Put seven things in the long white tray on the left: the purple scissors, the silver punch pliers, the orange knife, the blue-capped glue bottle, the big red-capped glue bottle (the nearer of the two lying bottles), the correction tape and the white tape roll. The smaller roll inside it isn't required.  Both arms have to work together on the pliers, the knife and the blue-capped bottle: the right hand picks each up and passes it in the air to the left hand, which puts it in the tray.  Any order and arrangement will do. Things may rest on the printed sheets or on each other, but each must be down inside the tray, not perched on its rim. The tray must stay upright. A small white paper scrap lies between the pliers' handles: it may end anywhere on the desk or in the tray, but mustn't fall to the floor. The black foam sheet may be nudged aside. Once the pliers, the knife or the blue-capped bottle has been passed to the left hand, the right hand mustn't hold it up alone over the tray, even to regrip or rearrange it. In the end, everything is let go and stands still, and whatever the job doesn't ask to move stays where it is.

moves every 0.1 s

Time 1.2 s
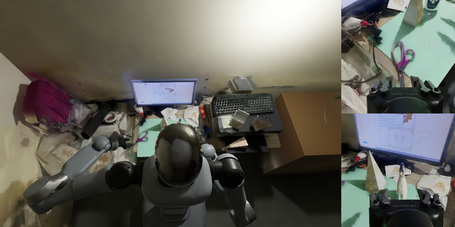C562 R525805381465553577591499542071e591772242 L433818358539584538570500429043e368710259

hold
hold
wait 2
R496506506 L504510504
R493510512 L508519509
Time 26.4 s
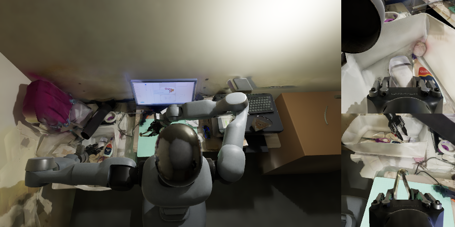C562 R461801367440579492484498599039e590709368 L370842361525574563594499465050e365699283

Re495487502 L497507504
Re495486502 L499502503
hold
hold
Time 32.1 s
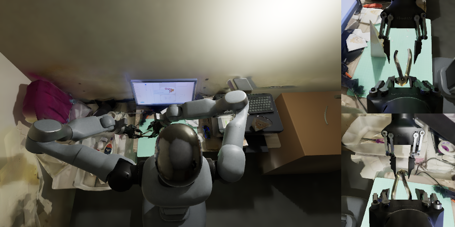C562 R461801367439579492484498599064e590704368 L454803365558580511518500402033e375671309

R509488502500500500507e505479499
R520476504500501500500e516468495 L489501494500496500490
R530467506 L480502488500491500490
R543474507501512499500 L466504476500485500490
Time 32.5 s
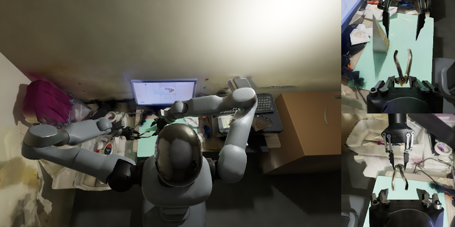C562 R470791370439579495489497599067e598695365 L447803362557581516527500404033e374670303

R551484507502522499500 L456503469500481500490
R554495499502526499500e553496470 L449504463499477499490
R550500499503527499500e544498471 L445504461499476500490
R551505496502527498500 L443506459499475501490
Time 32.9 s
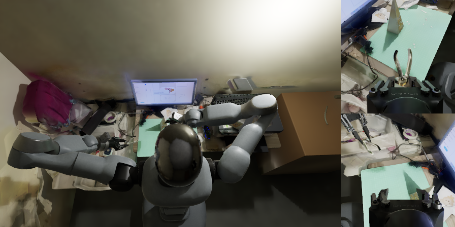C562 R491789374444580523528492596067e617694353 L426805349550580534556500417033e377658293

R550505497502528499500 L444505459499475500490
R549505497502528499500 L444505460499476500490
R549506496502528499500e523511479 L442505461499476501490
R548508500502528500500e516513483 L440505461499475501490e499499484
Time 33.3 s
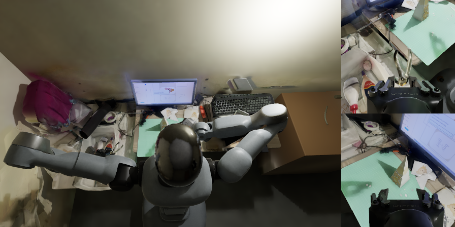C562 R512790375461578548565487575067e627700344 L404806334535580548582499442033e380653291

R547512504501528499500 L440506460499475501490e497503479
R545517512501529499500 L441506461500476500490
R542521518502528499500e501529497 L442505461500476500490
R541526526502528499500e496532501 L442511461499477501490e492513481
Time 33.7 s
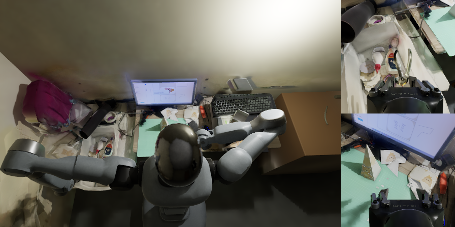C562 R531797381485577562590483541067e628709342 L380808320516580558597499474033e377657285

R539529533502529499500 L444517462499478501490e489519476
R539530536503530499500 L457537472500483501490
R538530537503529499500 L470554481500490501490
R538530537503528499500 L486562492500496500490
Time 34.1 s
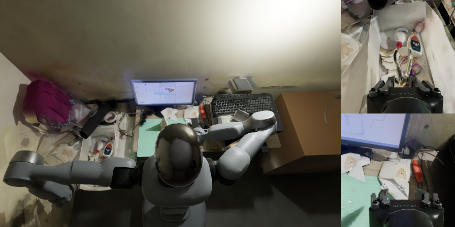C562 R548808395514574566598481500067e623719346 L365825311504580560600499495033e370672280

R539529540503528498500 L488561496e483559497
R533527536502520499500 L492550499e489549498
R527523534502511499500 L494541499
R521517524501505499500 L493527500
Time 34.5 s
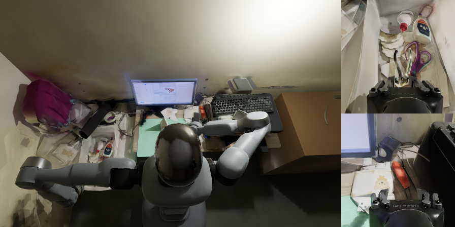C562 R561818407531572562595480476067e619724348 L363844310503580560600499495033e365691281

R514511516 L497519500
R506506507 L496509500
R504503502e500496502 L498504499
Re499495502
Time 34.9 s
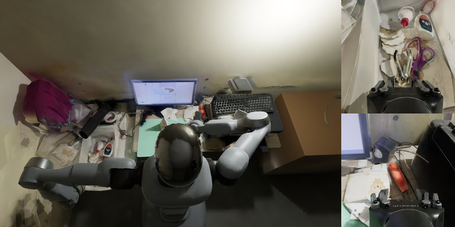C562 R563820410531572562595480475067e619724348 L362847310503580560600500495033e365695281

hold
hold
hold
hold
L500499500499500500516
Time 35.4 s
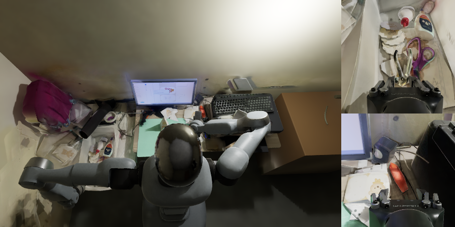C562 R563820410531572562595480475067e619724348 L362847310503580559600500495034e365694281

L500498500499500500516
L500490501500500500512
L501484501
L502467503
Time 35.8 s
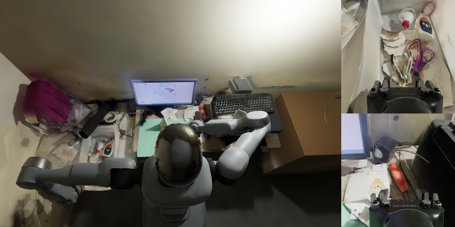C562 R563820410531572562595480475067e619724348 L362842310502581559600500496048e366688280

L505454506501499499500
L507441509
L512436510501498499500
L518437522501497500500e529436475
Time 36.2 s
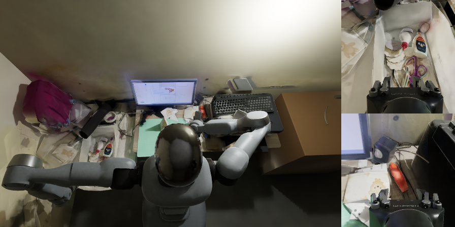C562 R563820410531572562595480475067e619724348 L363819313500581559600501498048e372667276

L526444531501496499500e532444472
L538464548502496498500
L543483555501496499500
L549493561502496498500
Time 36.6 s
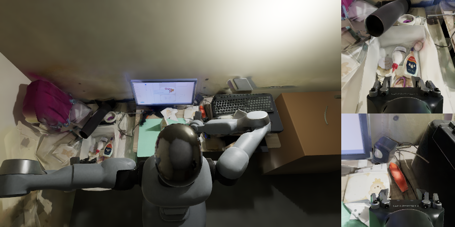C562 R563820410531572562595480475067e619724348 L376807331496581559600501506048e379655270

L546495559502496499500
L547498559502496499500
L547498560502496498500
L545498561502497498500
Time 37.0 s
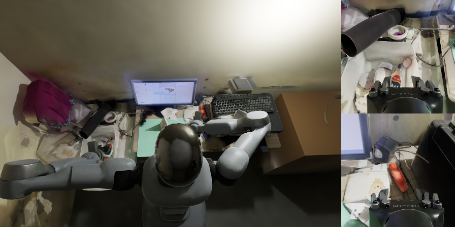C562 R563820410531572562595480475067e619724348 L393807353492580559599500513048e373666271

L541498562502497499500
L528505564502496500500
L516510567502496500500
L494517567502496500500
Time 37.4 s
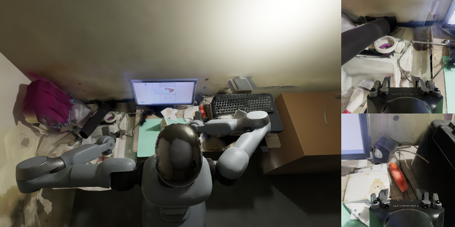C562 R563820410531572562595480475067e619724348 L404811378490579560598499518048e366692278

L481521566502496500500
L471525562501495501500
L472524561501495501500
L474520552501495501500
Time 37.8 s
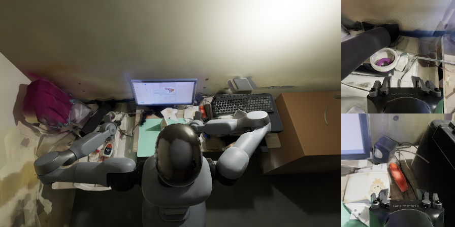C562 R563820410531572562595480475067e619724348 L398821403487579560597499523048e366714288

L477517544501496501500e510544518
L482512531e509533511
L487509519
L491504509
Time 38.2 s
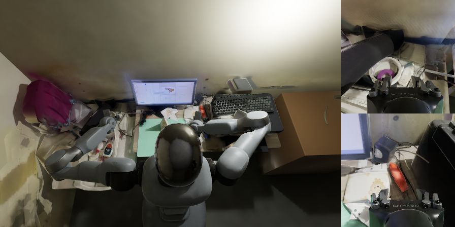C562 R563820410531572562595480475067e619724348 L392826414485579560597499526048e369725293

L497500504
L499499502
L500498501
L500498501
L499498501
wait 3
R503507508500498501480 L497508507500499500480
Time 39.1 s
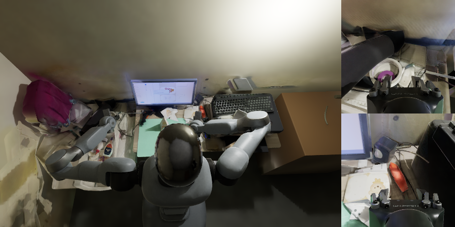C562 R562821411530572563595481476065e619724348 L392826415484578560597499526045e370727294

R506515515500496502480 L495517513500499500480
R514523522499495502486 L493527518500499500486
R516528525499494502500 L489532520
R516523521 L490527517
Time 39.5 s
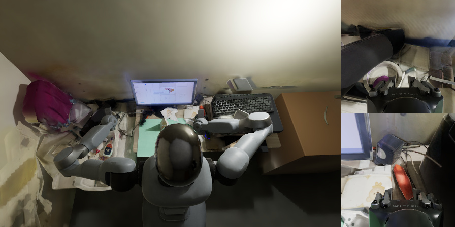C562 R565829420522573564598485484048e621724346 L390835423484578561597499526029e373735299

R513518514 L491520512
R505511508 L494511507
R503507504 L498508503
R501503501 L499504501
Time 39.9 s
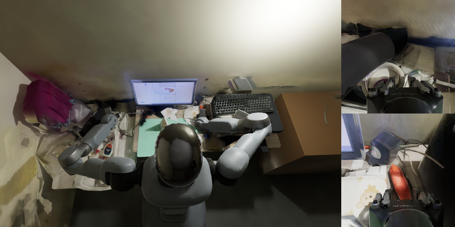C562 R568833423523573565597484484048e620726346 L388839425483578560596500527029e376738302

L500503500
hold
L501502499
L501502499
L501502499
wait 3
R500500500500500500464 L500500500500500500471
